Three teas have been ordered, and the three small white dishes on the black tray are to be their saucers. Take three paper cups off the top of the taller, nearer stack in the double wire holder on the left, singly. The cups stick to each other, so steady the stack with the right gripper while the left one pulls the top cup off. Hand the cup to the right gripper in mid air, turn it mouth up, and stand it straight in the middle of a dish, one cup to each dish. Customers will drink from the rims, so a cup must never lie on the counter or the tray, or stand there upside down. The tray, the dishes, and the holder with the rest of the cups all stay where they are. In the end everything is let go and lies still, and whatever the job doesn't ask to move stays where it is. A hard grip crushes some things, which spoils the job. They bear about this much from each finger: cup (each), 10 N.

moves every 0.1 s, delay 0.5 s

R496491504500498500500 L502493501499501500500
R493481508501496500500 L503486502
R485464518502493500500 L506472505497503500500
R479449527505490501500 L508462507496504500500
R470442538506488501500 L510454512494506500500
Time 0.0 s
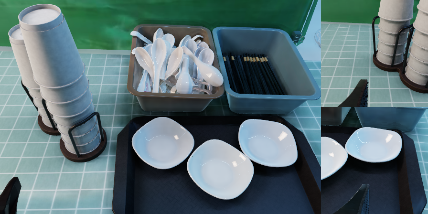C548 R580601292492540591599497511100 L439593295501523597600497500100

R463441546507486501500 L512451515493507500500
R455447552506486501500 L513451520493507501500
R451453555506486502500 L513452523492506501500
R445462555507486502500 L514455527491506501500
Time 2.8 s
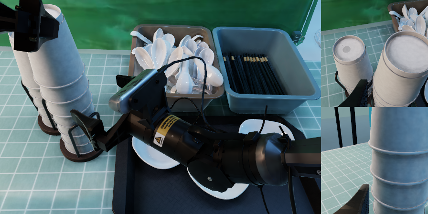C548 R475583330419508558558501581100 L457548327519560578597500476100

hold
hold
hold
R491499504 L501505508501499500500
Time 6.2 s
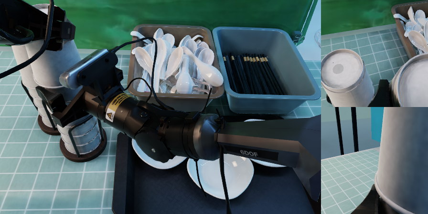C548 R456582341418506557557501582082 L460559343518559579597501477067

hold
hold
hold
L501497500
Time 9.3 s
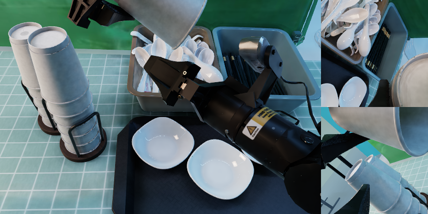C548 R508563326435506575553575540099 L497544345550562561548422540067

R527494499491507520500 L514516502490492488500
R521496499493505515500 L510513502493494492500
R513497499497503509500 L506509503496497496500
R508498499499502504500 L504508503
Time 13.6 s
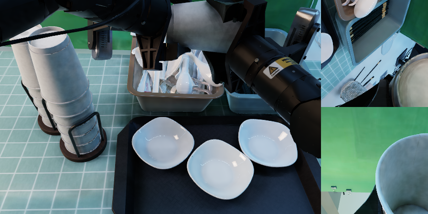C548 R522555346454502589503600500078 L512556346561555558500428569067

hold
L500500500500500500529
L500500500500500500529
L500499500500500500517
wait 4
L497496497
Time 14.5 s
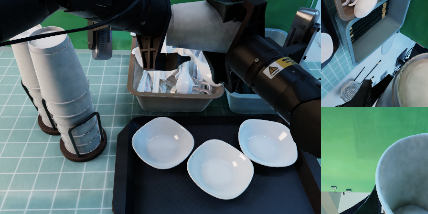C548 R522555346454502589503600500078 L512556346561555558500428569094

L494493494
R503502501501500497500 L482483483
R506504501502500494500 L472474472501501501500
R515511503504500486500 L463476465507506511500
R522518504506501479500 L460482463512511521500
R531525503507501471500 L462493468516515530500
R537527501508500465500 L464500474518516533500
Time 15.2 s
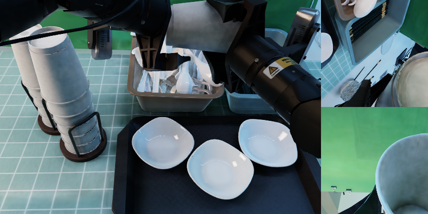C548 R522555346454502589503600500078 L511555345561554558499427569095

R541530498508499462500 L466505480518516535500
R542531496507498461500 L467506484518516535500
R542534493505498461500 L466506487518517535500
R543536490504497460500 L465506488518517535500
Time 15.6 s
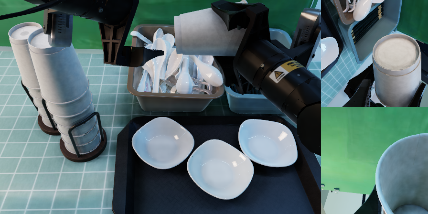C548 R527559347455505589518598504078 L501547336558556559512422561095

R542539487503497460500 L463507491518517535500
R541541485502496460500 L461507493518517535500
R536543484502495461500 L459509496517517535500
R533544483501494461500 L458510497517517535500
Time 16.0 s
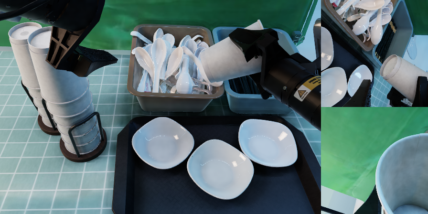C548 R542572348459518589560580511078 L490547330546563563555424536095

R523539487502494466500 L457511499517516534500
R514535492503495470500 L457510501518516533500
R507528496503497477500 L463508501516514529500
R506522499503500482500 L470507500514512524500
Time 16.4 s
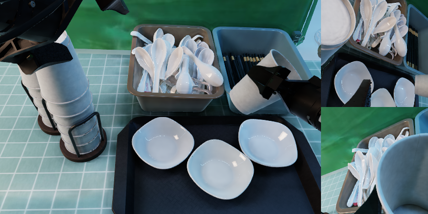C548 R553584345465531588584552515078 L479549327536565567581443512095

R504514499502501488500 L481504499510508516500
R503510499501501491500 L487503498507506511500
R502505499501501496500 L494500498504503505500
R501503499 L498499498502502502500
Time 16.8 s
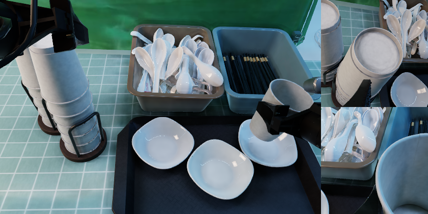C548 R561598340474543586596513523078 L462555327522563574597482486095

L500499498
L501499498
L502499498
L501499498
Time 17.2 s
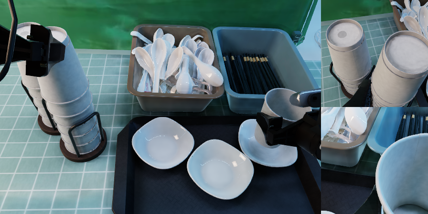C548 R562602340479545587597502523078 L457557327518561577597499478095

hold
hold
hold
hold
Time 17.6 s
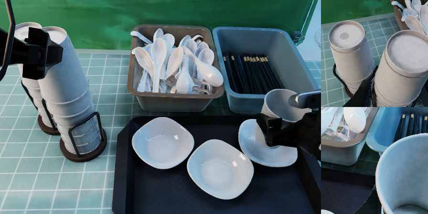C548 R562602340479544587597501523078 L456557327518560578597501476095

hold
R501506500499500499500
R501512501
R501519501499500498500
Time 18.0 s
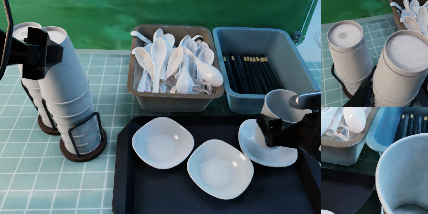C548 R562602340479544587597501522078 L457557327519560578597500476095

R501522501
R501519501
R501514501
R500508501
R500505500
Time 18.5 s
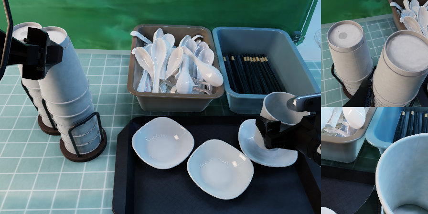C548 R562606340480545587597500523078 L457557327519560578597500476095

R500503500
hold
hold
hold
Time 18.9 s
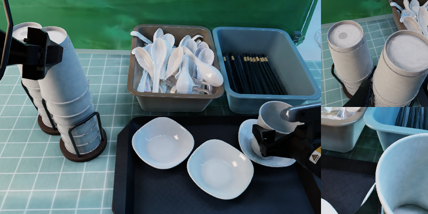C548 R562611340480546587597500523078 L457557327519560578597500476095

hold
hold
R501501499499500500522
R501501499499500500522
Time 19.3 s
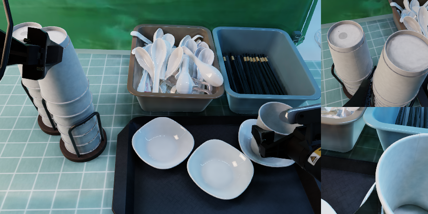C548 R562612340480545587597500523078 L457557327519560578597500476095

R500501500499500500512
hold
hold
hold
hold
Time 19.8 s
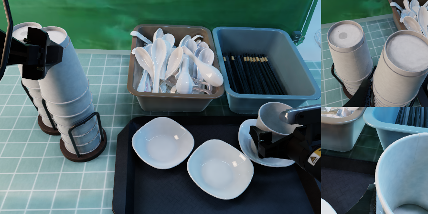C548 R562612340480545587597500523093 L457557327519560578597500476095

hold
R501489496
R502479492
R504462482503500501500
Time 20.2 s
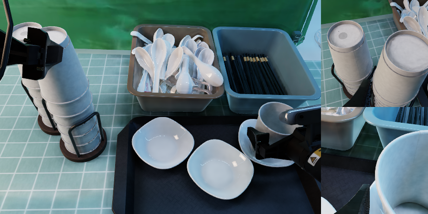C548 R562613340480546587597499523099 L457557327519560578597500476095

R506451473505500501500
R500455476506499501500
R494463484506497501500
R474470499508492502500
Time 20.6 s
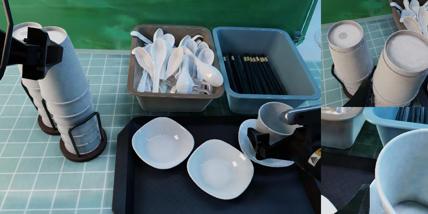C548 R562610339480546587597499523099 L457557327519560578597500476095

R457470511509488503500
R438469521511484504500
R427470526512482505500
R420477522511481505500
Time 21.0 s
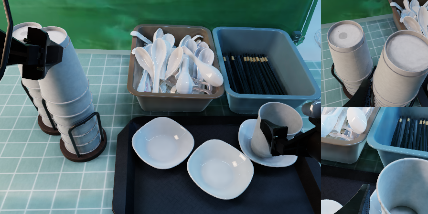C548 R563596333479540589597500523099 L457557327519560578597500476095

R416482518511480506500
R414487511510480506500
R413490506510481507500
R413493498509481507500
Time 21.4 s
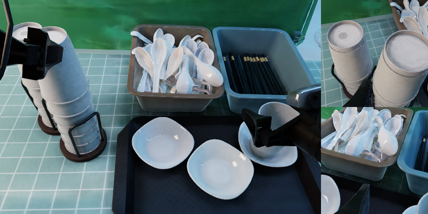C548 R546589337464533587592500538099 L457557327519560578597500476095

R413496492509482507500
R415499485508482507500
R416501479508482508500
R429501478507484508500
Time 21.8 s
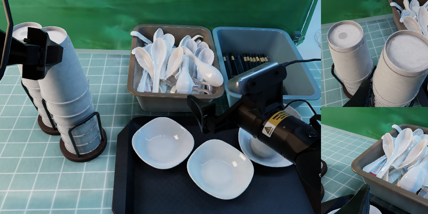C548 R522587341446524581583501555099 L457557327519560578597500476095

R441500478506487507500
R459498482505490506500
R470496486504493505500
R483494492503496504500
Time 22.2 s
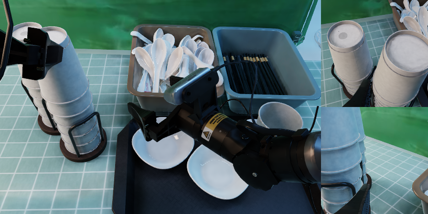C548 R495589338430516569570501571099 L457557327519560578597500476095

R491493497502498503500
R496492499502499503500
R497492500502499503500
R497492500502499502500
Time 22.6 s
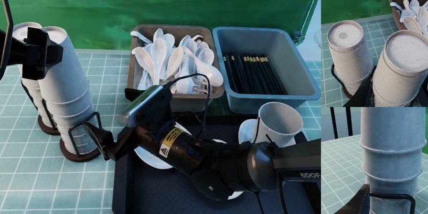C548 R477592331420510559560502580099 L457557327519560578597500476095

R497492500502499502500
R498494500
R499496500
R499498500
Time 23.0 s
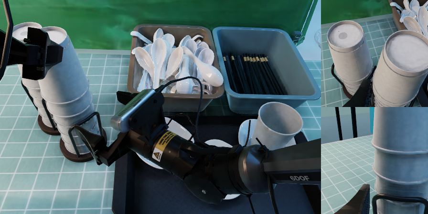C548 R474593330419509558558502581099 L457557327519560578597500476095

hold
hold
hold
hold
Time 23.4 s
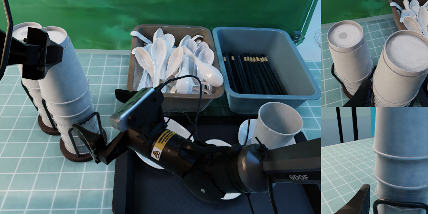C548 R474591330418506557558501582099 L457557327519560578597500476095

R491500506 L502505509501499500500
R483500511501500500500 L504511517
R471501519 L506520529
R462504524 L509527538
R464505523 L509527536
R470506519 L508524531
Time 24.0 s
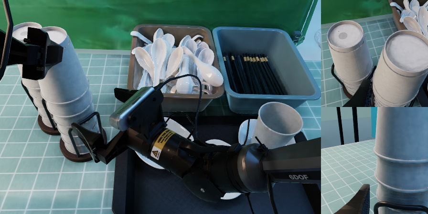C548 R473590330418506557557501582099 L457557327519560578597500476095

R481506513 L506518521
R487505508 L505513514
R493505504 L504509508
R497504501 L503506504
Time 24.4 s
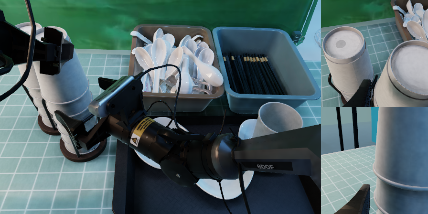C548 R462590338418503557557501582099 L459563337518559579597500478095

R499503500 L502505503
R499503499 L502505502
R499503499 L502505502
R499503499 L502505502
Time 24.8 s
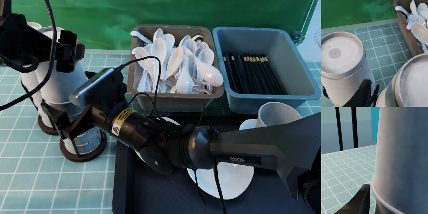C548 R457591341418504557557500582099 L459567342518558579597500478095

R500502500 L502504502
R500501500 L501503501
hold
hold
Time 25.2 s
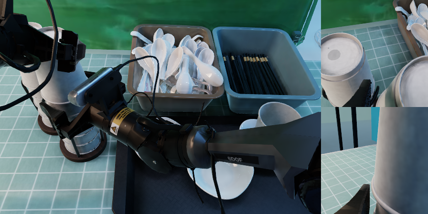C548 R456591341418504557557500582099 L460567342518558579597500478095

hold
R500499500500500501481 L500500500500499500470
R500499500500500501481 L500500500500500500470
R500499500500500501489 L500500500500500500482
